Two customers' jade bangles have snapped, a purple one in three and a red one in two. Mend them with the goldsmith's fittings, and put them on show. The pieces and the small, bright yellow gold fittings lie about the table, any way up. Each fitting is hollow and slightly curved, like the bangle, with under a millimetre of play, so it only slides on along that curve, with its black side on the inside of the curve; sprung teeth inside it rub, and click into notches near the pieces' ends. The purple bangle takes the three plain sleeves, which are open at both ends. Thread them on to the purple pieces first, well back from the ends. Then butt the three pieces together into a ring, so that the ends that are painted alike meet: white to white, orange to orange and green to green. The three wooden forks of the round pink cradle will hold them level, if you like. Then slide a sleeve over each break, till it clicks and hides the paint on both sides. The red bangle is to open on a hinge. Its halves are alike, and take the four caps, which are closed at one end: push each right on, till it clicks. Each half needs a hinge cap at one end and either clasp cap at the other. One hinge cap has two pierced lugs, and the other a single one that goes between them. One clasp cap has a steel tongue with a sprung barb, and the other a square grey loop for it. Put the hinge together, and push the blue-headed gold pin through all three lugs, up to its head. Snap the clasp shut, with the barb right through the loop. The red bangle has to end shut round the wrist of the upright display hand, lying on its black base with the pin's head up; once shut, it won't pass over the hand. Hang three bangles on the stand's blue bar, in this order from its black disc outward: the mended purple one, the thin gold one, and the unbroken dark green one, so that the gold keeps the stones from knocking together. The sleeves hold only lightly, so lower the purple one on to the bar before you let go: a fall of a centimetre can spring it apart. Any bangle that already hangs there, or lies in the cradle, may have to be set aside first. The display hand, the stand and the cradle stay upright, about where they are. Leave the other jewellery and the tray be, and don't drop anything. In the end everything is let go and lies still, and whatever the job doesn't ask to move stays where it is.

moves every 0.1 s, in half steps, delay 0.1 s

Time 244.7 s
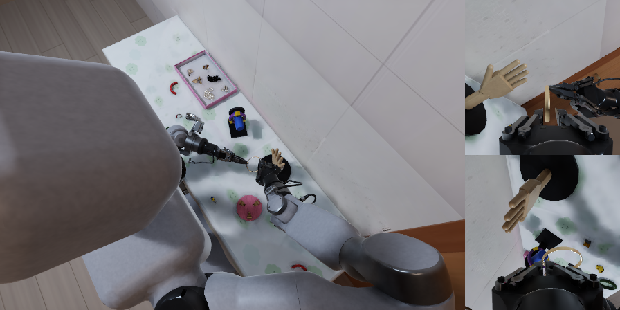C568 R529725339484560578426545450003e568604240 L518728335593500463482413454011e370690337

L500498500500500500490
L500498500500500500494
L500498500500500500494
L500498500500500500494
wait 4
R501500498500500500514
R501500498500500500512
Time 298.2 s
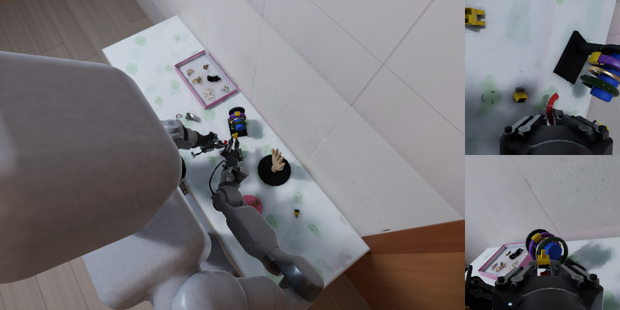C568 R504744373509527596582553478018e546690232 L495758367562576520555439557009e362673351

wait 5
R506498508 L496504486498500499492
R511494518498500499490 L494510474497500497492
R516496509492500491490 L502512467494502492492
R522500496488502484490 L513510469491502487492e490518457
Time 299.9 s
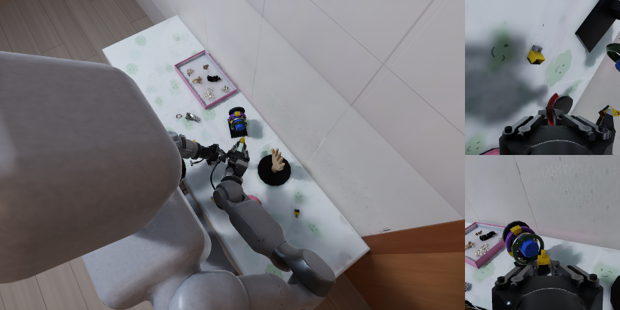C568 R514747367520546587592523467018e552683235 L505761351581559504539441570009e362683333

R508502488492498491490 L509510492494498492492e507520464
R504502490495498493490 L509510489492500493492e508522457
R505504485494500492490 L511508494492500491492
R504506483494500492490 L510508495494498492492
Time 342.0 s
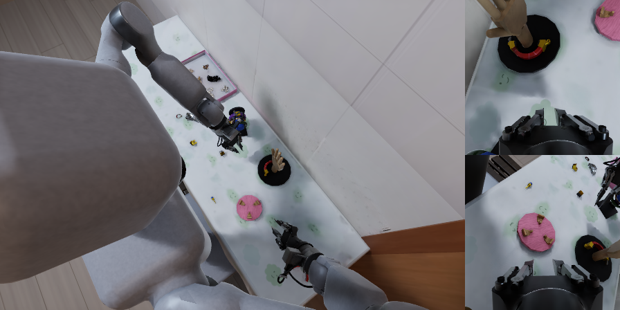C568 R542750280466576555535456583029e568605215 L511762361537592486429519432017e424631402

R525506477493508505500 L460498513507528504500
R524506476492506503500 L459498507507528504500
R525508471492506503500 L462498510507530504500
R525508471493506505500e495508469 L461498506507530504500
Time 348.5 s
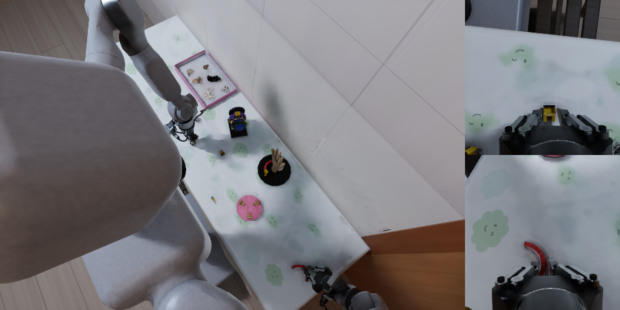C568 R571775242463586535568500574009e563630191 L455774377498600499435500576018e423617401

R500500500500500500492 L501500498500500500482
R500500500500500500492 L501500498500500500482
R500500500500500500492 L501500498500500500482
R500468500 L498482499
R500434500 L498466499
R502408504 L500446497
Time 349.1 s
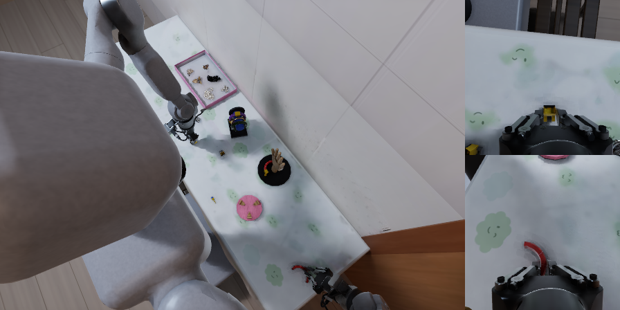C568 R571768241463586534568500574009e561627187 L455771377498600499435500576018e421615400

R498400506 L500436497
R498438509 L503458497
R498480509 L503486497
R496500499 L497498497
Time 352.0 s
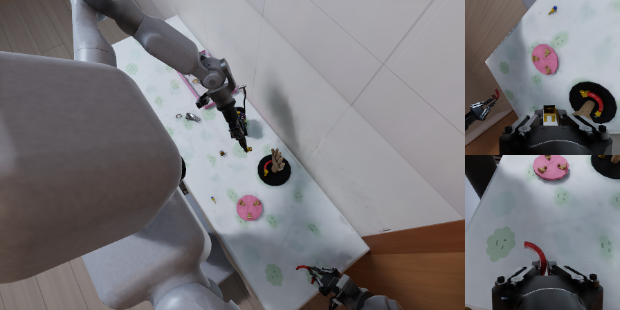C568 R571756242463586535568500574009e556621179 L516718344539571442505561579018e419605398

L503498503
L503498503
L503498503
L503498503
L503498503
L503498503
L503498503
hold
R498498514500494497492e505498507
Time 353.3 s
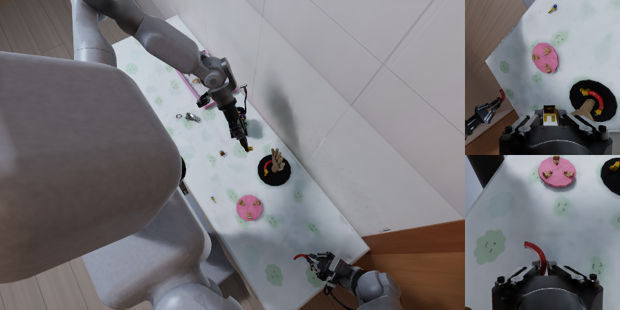C568 R568753261465590525543492590009e562618192 L517718345539571442506561579018e419605398

R392452716522412469492e548476637
R350444722529406467492e538476649
R312436705536404470492e522478654
R277430675540404479492e509480651
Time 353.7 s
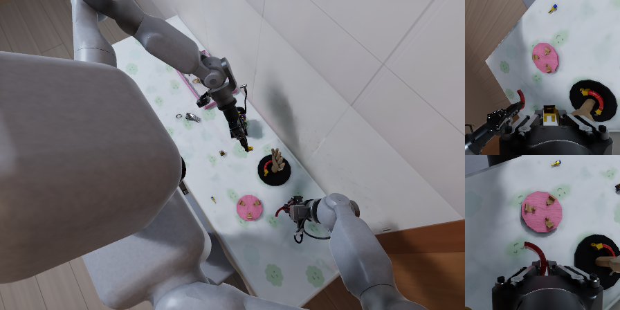C568 R541743306473594523474470592009e570614221 L517718345539571442506561579018e419605398

R271430633540412484492e496484639
R284436591538426490492e489488617
R325448549528444495492e486494586
R391466522517466499492e491496550
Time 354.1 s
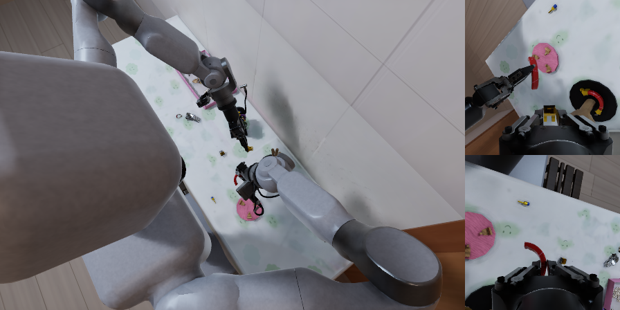C568 R499730327467589530429456555009e569611244 L517718345539571442506561579018e419605398

R455486509507488501492e497500519
R492496503
R499498504
hold
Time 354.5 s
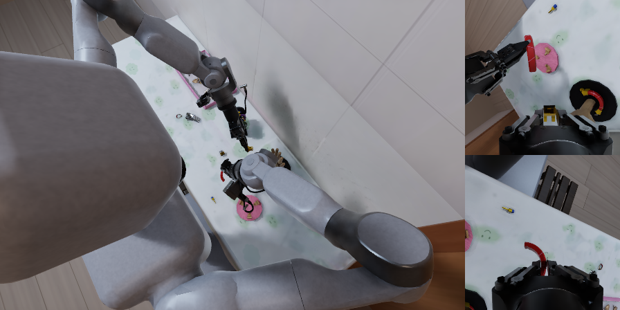C568 R494729328465589531426454550009e568610250 L517718345539571442506561579018e419605398

hold
R513484537509494489492e499502507
R540448606529486467492e494500522
R544432626534486464492e493498526
R519458570517494483492e495498515
R507488517
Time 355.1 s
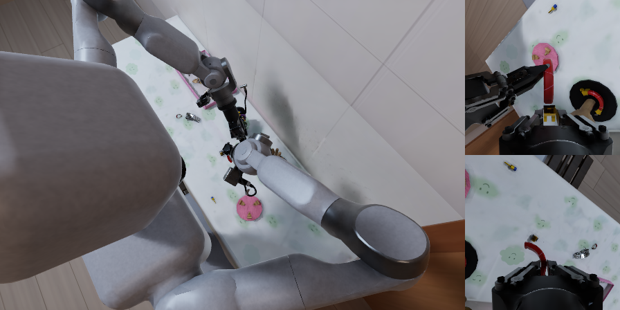C568 R500720346479588543415462536009e567610252 L517718345539571442506561579018e419605398

R503498503
R503498503
R503498503
R503498503
R503498503
R503498503
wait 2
R507502498500498500492
R511504494498496499492
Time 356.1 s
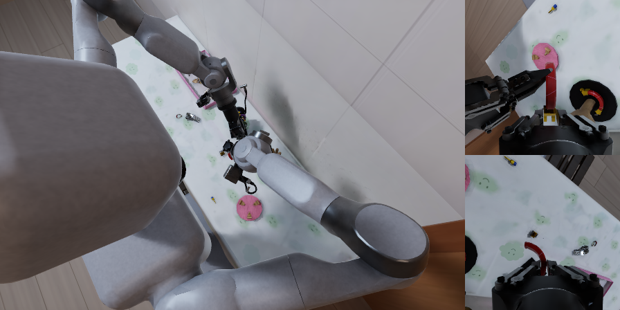C568 R501719346479588543415462536009e567610253 L517718345539571442506561579018e419605398

R512506492497498497492
R508506494
R507506495
R507506495
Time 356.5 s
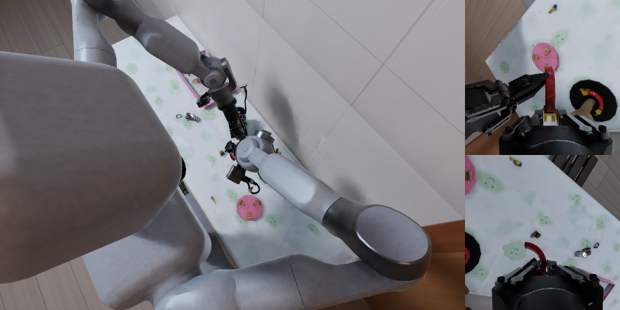C568 R502720345480589542414464535009e567610252 L517718345539571442506561579018e419605398

R507504495
R504504495
R504504495e505512491
R504504495e505512491
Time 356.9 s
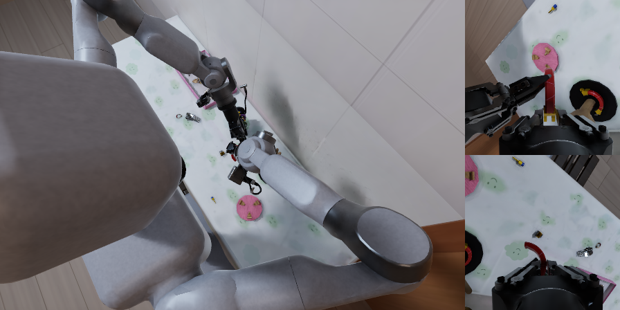C568 R504720345480589542414464535009e568610251 L517718345539571442506561579019e419605398

R505506497
R507506495
R507506495
R507506495
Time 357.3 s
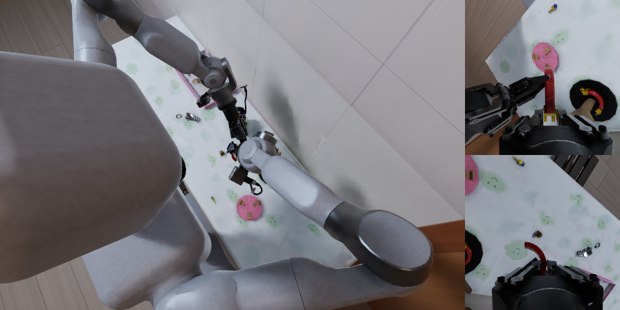C568 R504720345479588542414463535009e568611250 L517718345540571442506561579019e419605398

R507506495
R507506495
R507506495
R507506495
R507508495
R507508495
R503506497
R497504497
R493504499
R492502501
R492500501
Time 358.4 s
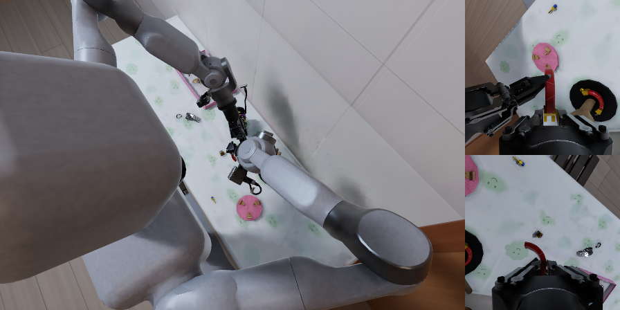C568 R503720345480589542414464535009e568611251 L517718345539571442506561579019e419605398

R494500500
R496502499
R496502499
R497502497
R497502497
R497502497
R497502497
R497502497
hold
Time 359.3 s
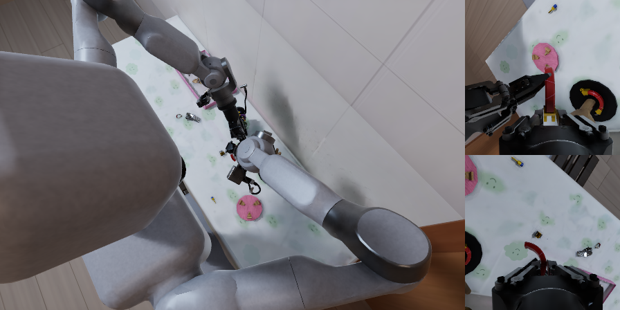C568 R503720345480589542414464535009e568611251 L517718345539571442506561579019e419605398

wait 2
R501502498
R504502498500500497492
R505502497
R505502497
R507502498
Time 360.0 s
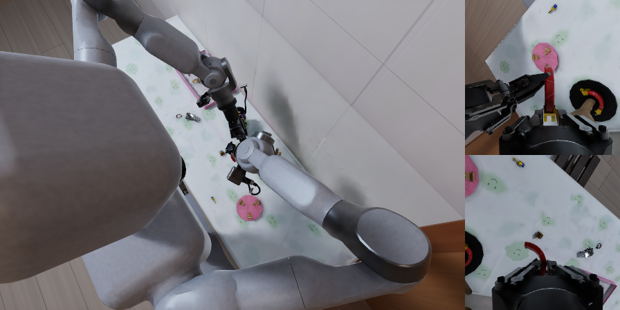C568 R503721344480589541413465535009e568611251 L517718345539571442506561579019e419605398

R507502498
R507502498
R508502499
R506502500
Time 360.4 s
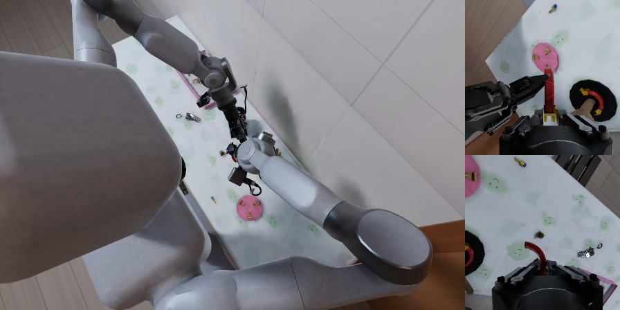C568 R504721344480589542413464535009e568611250 L517718345539571442506561579019e419605398

R506502500
R504500498
R504500498
hold
R504498501499504507492
R507496501499510513492
R510496504501514517492
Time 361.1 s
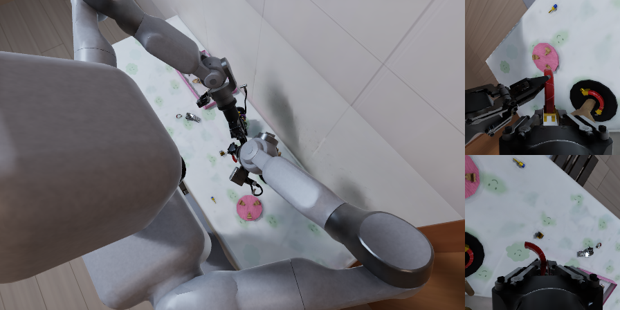C568 R505721344478588542416461538009e569612248 L517718345539571442506561579019e419605398

R506496505501514517492
R506500502501510508492
R506500502
hold
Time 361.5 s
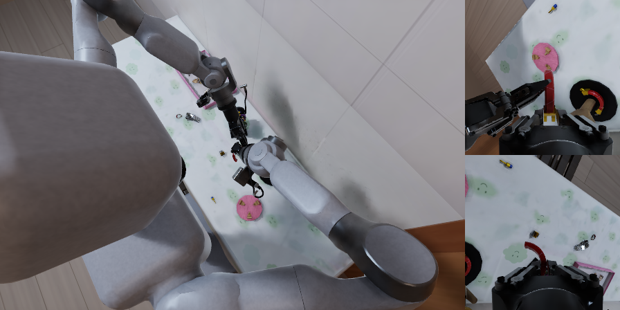C568 R505720344474586544422454543009e570615244 L517718345539571442506561579019e419605398

hold
R503498503501506508492
R505496504501512517492
R506496505501514517492
R507496504501514514492
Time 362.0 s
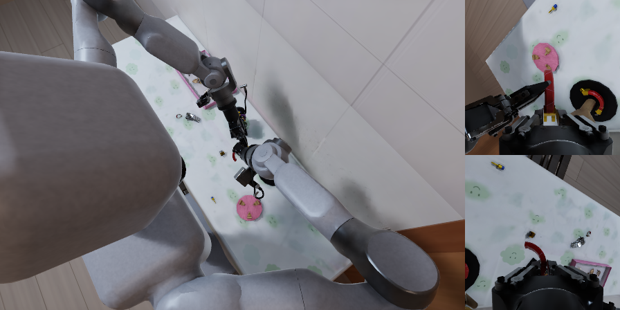C568 R505719345469583546429447547009e571616241 L517718345539571442506561579019e419605398

R506498502501508508492
R504500501
R504502501
R504502501
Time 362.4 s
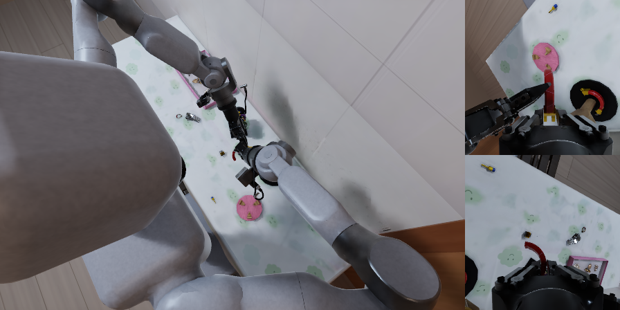C568 R506719345467582548433444549009e571618239 L517718345540571442506561579019e419605398

R504502501
R504502501
R503502500
R503502500
R503502500 L500502500500500500514
R503502500 L500502500500500500512
L500500500500500500510
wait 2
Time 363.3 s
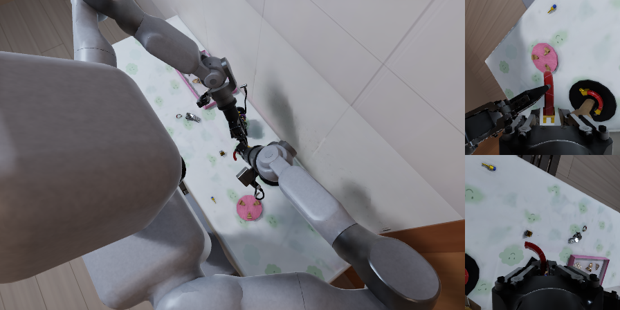C568 R507719345468582548433445550009e571618239 L517718345539572442505561579029e417605398

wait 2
L490476515
L478454531
L485422527
L495400512e452456477
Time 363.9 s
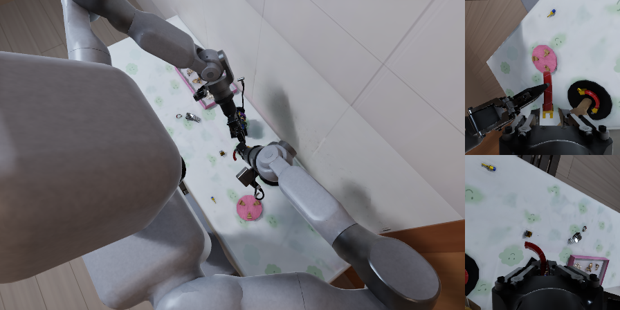C568 R506719345468582548433445550009e571618239 L513710350539572442504561579029e411602396

L504386501e464442471
L501388498
L503388497
L504388498e476440463
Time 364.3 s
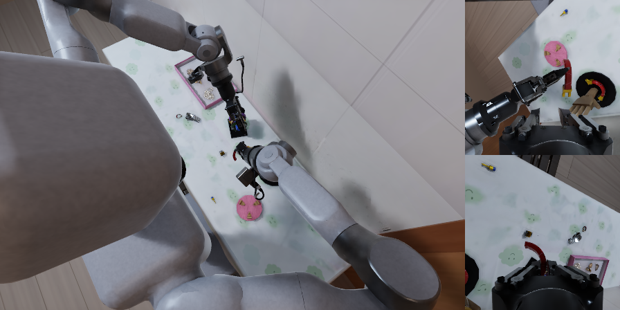C568 R506719345468582548433445550009e571618239 L513687350539572442505561579029e403594391

L503434500e494450474
L499480502
L495502496
L498500496
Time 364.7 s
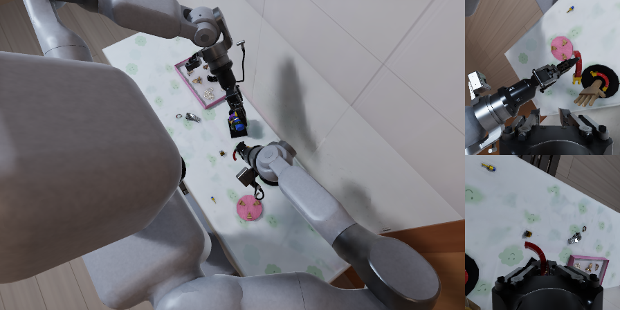C568 R506719345468582548433445550009e571618239 L514679350540572443505561579029e401589388

L498500496
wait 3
L497512503504502501500e507498501
L489552519515506507500e524490503
L473602540529512515500e550482506
L459640562543518521500e574480509
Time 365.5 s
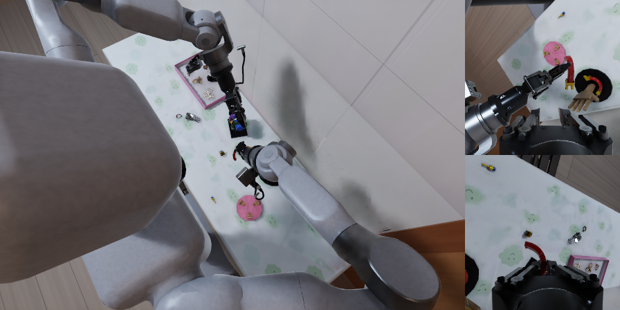C568 R506719345468582548433445550009e571618239 L511690354533580449507551585029e408587388

L446662575550526522500e597482510
L439670577551538523500e618492510
L433670571551548523500e637506510
L442662558547558519500e645522507
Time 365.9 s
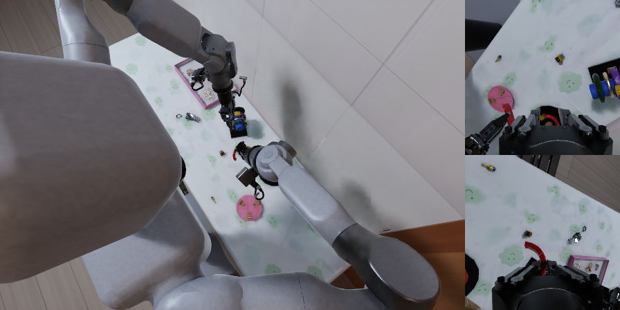C568 R506719345468582548433445550009e571618239 L500723371511597479527517595029e429586390

L450652533539566516500e646540502
L464640508528568511500e640556497
L473628476518568507500e627566491
L480612459510562504500e611570485
